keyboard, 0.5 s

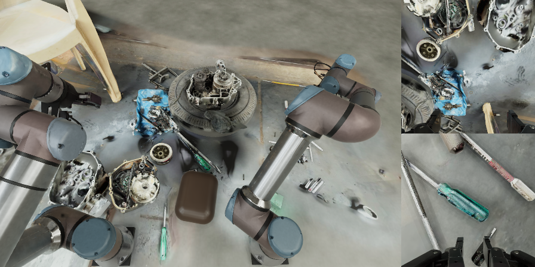R 662 894 823, 4 99 11, -51 -7 86, 29. L -372 552 482, 1 89 46, -100 1 0, 88. Camera 980, 2 83 56, 100 -2 0

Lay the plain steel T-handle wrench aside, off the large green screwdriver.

R> d9 f2 s46 k3 q10 j1
